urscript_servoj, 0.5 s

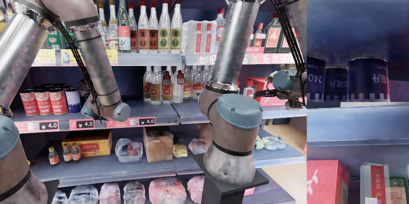R joints -14 -84 141 -140 -26 -97, 280 -726 -207, 89 -17 -42, 19 98 0, 87. L joints 43 -54 128 -208 -29 -40, 626 172 -225, 87 35 -33, -37 93 1, 70. Camera -330 35 30, 91 -24 -33, -25 -97 0
servoj([-0.2379, -1.4610, 2.4554, -2.4470, -0.4462, -1.6918]) # right
rq_move(0) # right
servoj([0.7584, -0.9459, 2.2255, -3.6378, -0.5081, -0.7000]) # left
rq_move(50) # left

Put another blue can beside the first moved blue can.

servoj([0.8482, -0.8901, 2.1112, -3.6920, -0.5413, -0.5834]) # left
rq_move(64) # left
